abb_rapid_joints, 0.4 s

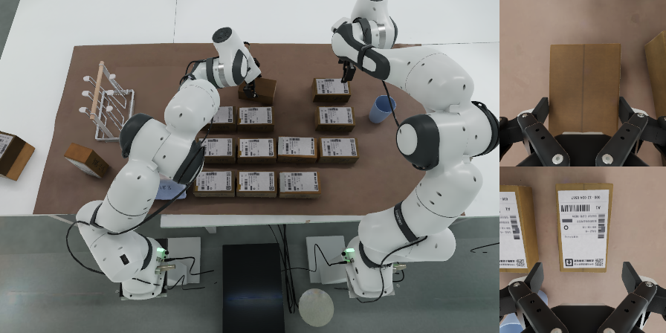R joints -14 17 21 -98 -7 116 -78, 640 -341 141, -1 1 -100, 100 -1 -1, 88. L joints -56 40 29 -83 -43 130 95, 649 -17 47, 9 -33 -94, -97 18 -16, 88. Camera -140 10 1135, 37 1 -93, -1 -100 -1
T_ROB_R: MoveAbsJ [-14.2,17.4,20.6,-97.7,-6.7,115.8,-78.2], vmax, fine, tool0;
T_ROB_R: g_MoveTo 88.4;
T_ROB_L: MoveAbsJ [-56.4,40.1,28.6,-82.8,-43.4,130.0,95.1], vmax, fine, tool0;
T_ROB_L: g_MoveTo 87.7;

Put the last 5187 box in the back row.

T_ROB_R: MoveAbsJ [-15.0,17.1,21.1,-97.9,-6.1,115.7,-79.1], vmax, fine, tool0;
T_ROB_L: MoveAbsJ [-48.9,51.8,26.9,-61.4,-42.4,112.5,89.2], vmax, fine, tool0;
T_ROB_L: g_MoveTo 87.9;
